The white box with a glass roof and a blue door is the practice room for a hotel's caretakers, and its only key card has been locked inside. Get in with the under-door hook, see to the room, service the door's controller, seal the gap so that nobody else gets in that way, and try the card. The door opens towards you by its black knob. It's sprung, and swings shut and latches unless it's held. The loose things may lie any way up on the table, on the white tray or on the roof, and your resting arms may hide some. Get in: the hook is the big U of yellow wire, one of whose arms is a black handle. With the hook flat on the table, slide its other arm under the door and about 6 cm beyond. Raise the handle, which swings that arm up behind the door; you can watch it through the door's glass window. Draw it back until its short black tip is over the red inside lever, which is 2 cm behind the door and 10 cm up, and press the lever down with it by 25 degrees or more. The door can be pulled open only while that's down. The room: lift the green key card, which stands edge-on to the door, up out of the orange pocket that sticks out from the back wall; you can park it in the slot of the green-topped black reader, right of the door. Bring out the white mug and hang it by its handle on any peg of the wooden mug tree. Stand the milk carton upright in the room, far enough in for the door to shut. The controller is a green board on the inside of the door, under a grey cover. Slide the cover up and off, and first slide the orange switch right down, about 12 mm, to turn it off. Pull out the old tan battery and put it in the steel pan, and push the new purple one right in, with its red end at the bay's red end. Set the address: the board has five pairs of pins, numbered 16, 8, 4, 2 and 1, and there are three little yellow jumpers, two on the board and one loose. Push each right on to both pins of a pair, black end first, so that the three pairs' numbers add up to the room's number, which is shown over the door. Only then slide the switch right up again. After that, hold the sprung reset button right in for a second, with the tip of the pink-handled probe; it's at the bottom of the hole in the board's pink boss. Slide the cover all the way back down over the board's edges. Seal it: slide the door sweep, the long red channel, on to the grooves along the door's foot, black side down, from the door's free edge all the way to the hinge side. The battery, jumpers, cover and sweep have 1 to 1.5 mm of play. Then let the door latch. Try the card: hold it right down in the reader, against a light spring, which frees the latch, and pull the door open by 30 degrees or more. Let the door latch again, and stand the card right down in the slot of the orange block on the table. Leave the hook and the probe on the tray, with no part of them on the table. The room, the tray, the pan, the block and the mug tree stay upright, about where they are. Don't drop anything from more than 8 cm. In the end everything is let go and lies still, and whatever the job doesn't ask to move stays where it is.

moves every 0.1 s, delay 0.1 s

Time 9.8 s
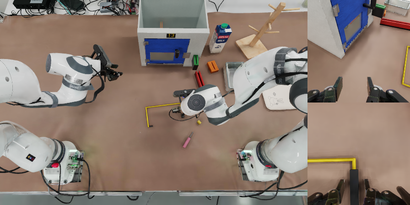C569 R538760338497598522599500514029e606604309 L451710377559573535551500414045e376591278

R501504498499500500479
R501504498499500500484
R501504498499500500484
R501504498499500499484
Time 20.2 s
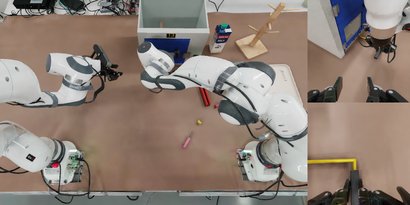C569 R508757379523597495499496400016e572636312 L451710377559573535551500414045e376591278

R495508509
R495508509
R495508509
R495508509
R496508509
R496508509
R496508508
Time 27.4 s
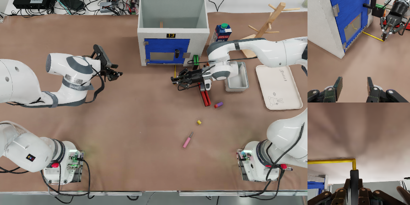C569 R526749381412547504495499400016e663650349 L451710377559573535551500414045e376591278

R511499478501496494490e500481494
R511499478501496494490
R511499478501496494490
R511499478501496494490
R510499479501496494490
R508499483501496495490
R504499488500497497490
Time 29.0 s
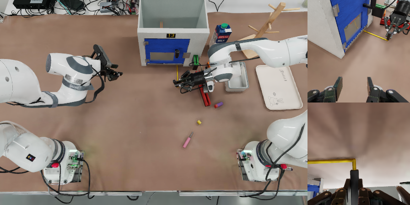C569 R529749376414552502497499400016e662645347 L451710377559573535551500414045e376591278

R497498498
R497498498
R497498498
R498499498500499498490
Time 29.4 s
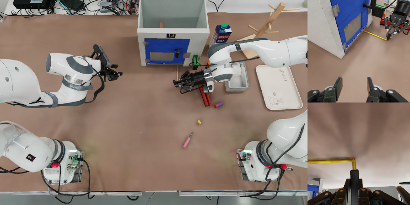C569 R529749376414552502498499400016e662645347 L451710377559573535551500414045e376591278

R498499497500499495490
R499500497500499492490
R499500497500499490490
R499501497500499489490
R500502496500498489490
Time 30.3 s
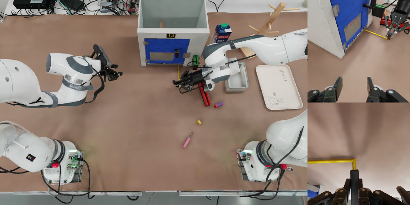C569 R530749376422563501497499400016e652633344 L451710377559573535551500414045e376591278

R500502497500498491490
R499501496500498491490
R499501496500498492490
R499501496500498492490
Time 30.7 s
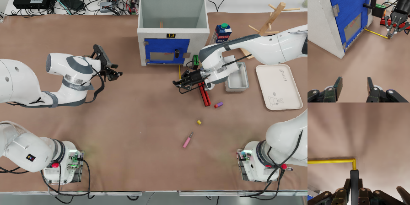C569 R531750376429570501497499400016e643625341 L451710377559573535551500414045e376591278

R499501496499498492490
R499501496499498492490
R498501496499498492490
R498501495499498492490
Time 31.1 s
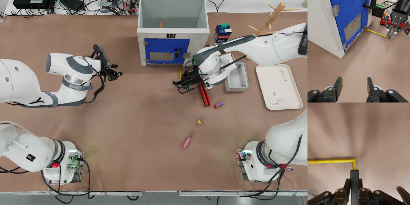C569 R532751376434575501497499400016e636619337 L451710377559573535551500414045e376591278

R498501495500498492490
R497501495500498493490
R497501495499498493490
R497501495499497494490
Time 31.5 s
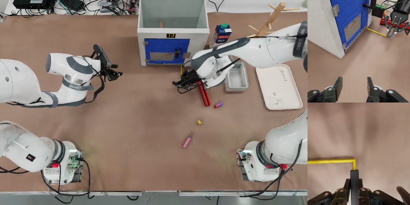C569 R532751376440580502497499400016e628614332 L451710377559573535551500414045e376591278

R497502495499497494490
R497502496499498494490
R496502495499498493490
R496502495499498493490
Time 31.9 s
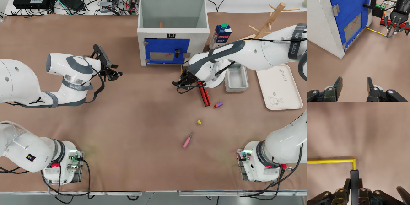C569 R532751376446584501497499400016e621612328 L451710377559573535551500414045e376591278

R496502495499498494490
R495501495499498494490
R496502495499497494490
R496502495499497494490
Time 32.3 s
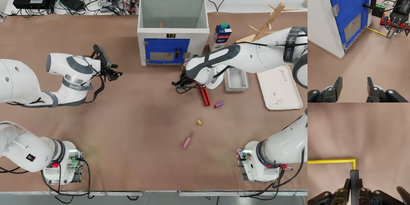C569 R532752376451587501496499400016e617610325 L451710377559573535551500414045e376591278

R496502495499497494490
R496502495499498495490
R496503495498498495490
R496503496498498496490
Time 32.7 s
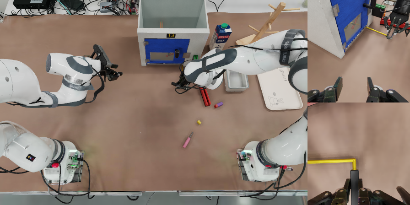C569 R532752375456590501496500400016e613609322 L451710377559573535551500414045e376591278

R496504496498497496490
R495503496499497496490
R495504496499497496490
R494504497498498497490
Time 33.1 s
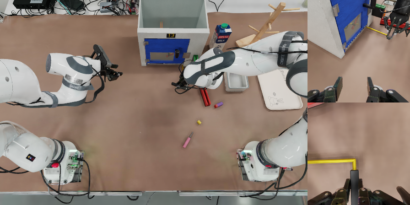C569 R532752375459591501497500400016e611608320 L451710377559573535551500414045e376591278

R494503497498498498490
R495503497498498499490
R495503498498498499490
R495504498498498499490
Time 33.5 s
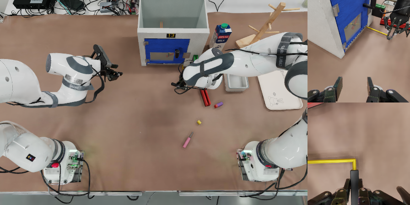C569 R532752375460592501496500400016e610608319 L451710377559573535551500414045e376591278

R495504498498498499490
R495504498
R495504498
R495504498
R495504498
R496503498
R497503499
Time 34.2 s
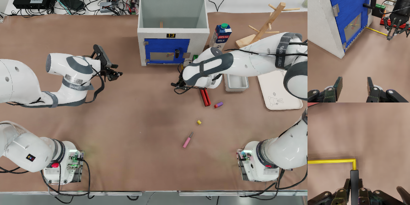C569 R532752374461592500498498400016e610608319 L451710377559573535551500414045e376591278

R498503500
R498503501
R498503501
R498503501
R498503501
R498503501
R498503501
R498503501
R498502501
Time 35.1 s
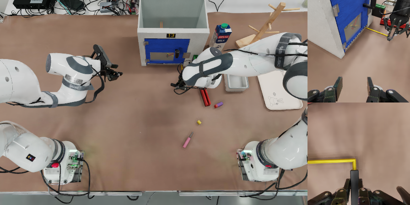C569 R531752374461592499498498400016e609608319 L451710377559573535551500414045e376591278

R499502501
hold
hold
hold
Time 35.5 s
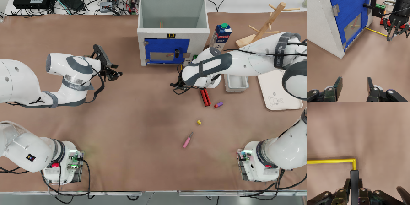C569 R531753374461592499498498400016e609609319 L451710377559573535551500414045e376591278

L511495503499501500500
L522490506498502499500
L544480512495503498500
L564472518492504497500
L582468524490505497500
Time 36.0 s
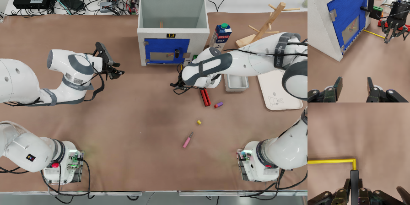C569 R531753374461592499498498400016e609609319 L456706378560574532549498413045e377591279

L592469529488505497500
L592479531488504500500
L589487532488503502500
L582496531489501505500
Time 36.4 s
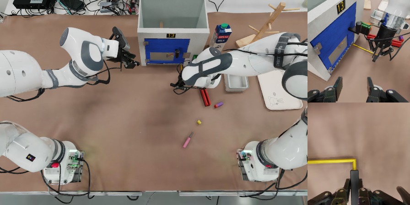C569 R531753374461592499498498400016e609609320 L481691382562576520543488410045e381592284

L577499529489500506500
L571501527491499507500
L568502525492498508500
L561504525494496509500
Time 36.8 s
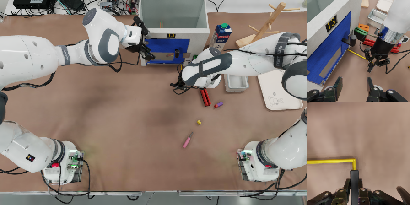C569 R531753374461592499498498400016e609609320 L496688387556581514544485411045e388595294

L555506525496494510500
L550509526498493510500
L548510526498493510500
L544514526499493510500
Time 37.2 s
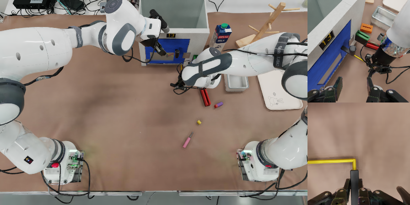C569 R531753374461592499498498400016e609609320 L509685391545588516551489414045e396599302

L540516526501492510500
L538520527502492510500
L536522525502492510500
L533526522501494507500
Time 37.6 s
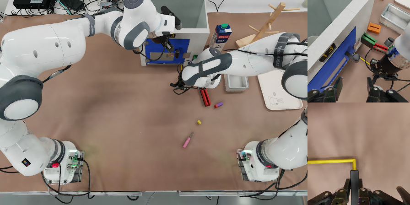C569 R531753374461592499498498400016e609609320 L515686395536591520557495418045e403604306

L531529520501495505500
L526532518501497503500
L523533516500498503500
L520531513
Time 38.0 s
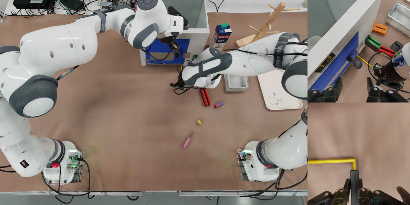C569 R531753374461592499498498400016e609609320 L520690399531592522560499420045e409608310

L519528512
L517523509
L515518508
L514515507
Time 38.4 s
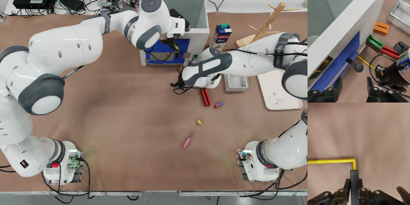C569 R531753374461592499498498400016e609609320 L522694401530593522560499420045e411611312

L513514506
L513514506
L513515505
L513515505
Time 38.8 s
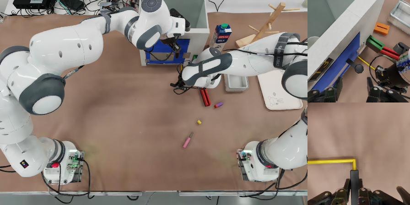C569 R531753374461592499498498400016e609609320 L522694401530593522560499420045e412612312

L512516505
L512516505
L512516505
L512516505
L512516505
L512515505
L510512504
L506507504
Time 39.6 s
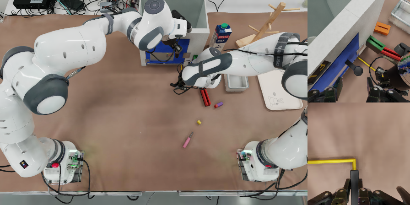C569 R531753374461592499498498400016e609609320 L524697401530593522561500421045e413613313

L503502503
L500499502
hold
hold
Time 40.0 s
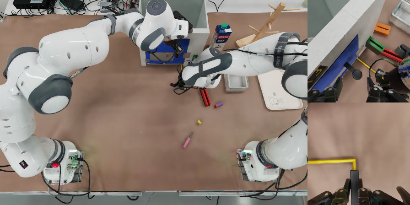C569 R531753374461592499498498400016e609609320 L526698402530593522561500421045e415615314

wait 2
L502509500
L505518500
L508524502
L510528504
L512525507
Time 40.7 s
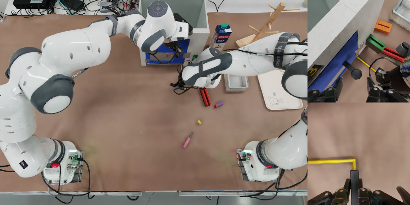C569 R531753374461592499498498400016e609609320 L526703402528594521561500421045e416617315

L512521508
L511516508
L509512507
L508506506
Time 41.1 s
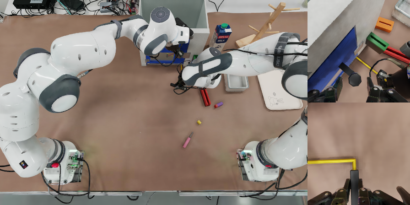C569 R531753374461592499498498400016e609609320 L528709403528594521561500421045e419620316

L506502505
L505500504
L504499504
L504499503
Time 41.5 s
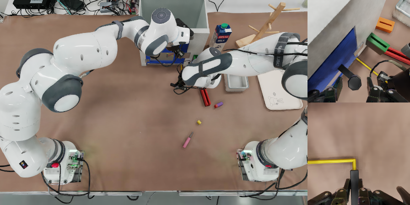C569 R531753374461592499498498400016e609609320 L529710403528594521561500421045e419621317

L504500503
L503500503
L503501503
L503501503
L503501503
L503501503
L503501503
L503501502
L502501502
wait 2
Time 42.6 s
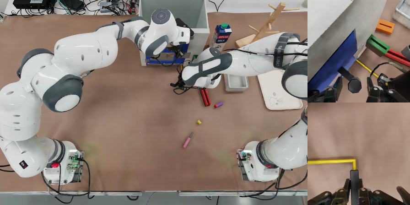C569 R531753374461592499498498400016e609609320 L529710404529593522561500421045e420621317

hold
hold
L500499500500500500460
L500499500500500500460
L500499500500500500460
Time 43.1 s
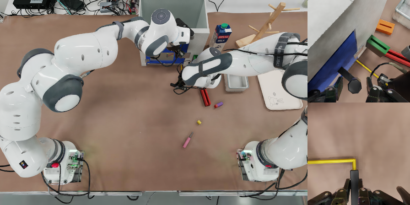C569 R531753374461592499498498400016e609609320 L529710404529593522561500421035e420621317

L500499500500500500473
L500499500500500500477
L500499500500500500477
L500499500500500500477
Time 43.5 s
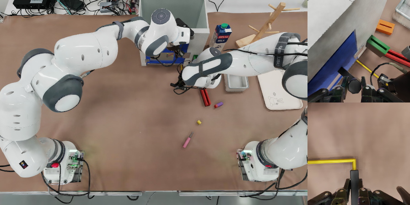C569 R531753374461592499498498400016e609609320 L529710404529593522561500421023e420621317

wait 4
R497500496500502500490 L499500496
R493500493500504500490 L498500493
R490500490500506500490 L497501490
R488500487500507500490 L496501486500502500490
R488499487500507501490 L495501484
R490499487499506501490 L494501481
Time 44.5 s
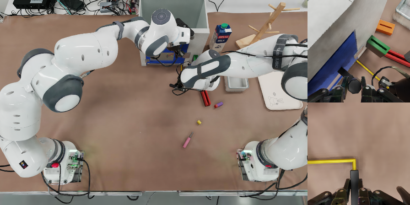C569 R529753373460592502494499400016e608609319 L530710404529593523561500421023e420621317

R495500487499504503490 L493501480
R498500488499502505490 L493501479
R501500490499499506490 L493501480
R504501492498497507490 L493501481
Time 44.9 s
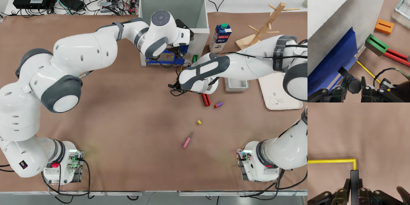C569 R528751371457590505489501401016e610608319 L529710402529593523561500421023e419620316

R504503493498496508490 L493501482
R502504494499496509490 L493501482
R500505495499496510490 L493501482
R498505495499496510490 L493501482499502500490
